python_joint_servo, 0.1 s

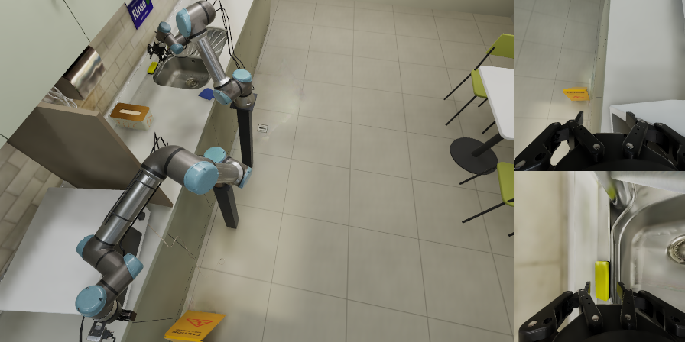R joints 59 -59 103 -162 -73 -118, 714 -497 82, 53 1 -85, -85 -1 -53, 58. L joints 160 -58 72 -117 -94 153, 158 1062 195, 14 19 -97, 98 9 16, 87. Camera -353 928 1293, 10 -47 -87, -98 -21 0
right.servo_j([1.021, -1.029, 1.797, -2.827, -1.278, -2.060])
right.gripper.move(0.058)
left.servo_j([2.787, -1.005, 1.258, -2.050, -1.639, 2.677])
left.gripper.move(0.087)

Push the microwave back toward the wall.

left.servo_j([2.793, -1.015, 1.273, -2.059, -1.651, 2.690])
left.gripper.move(0.088)
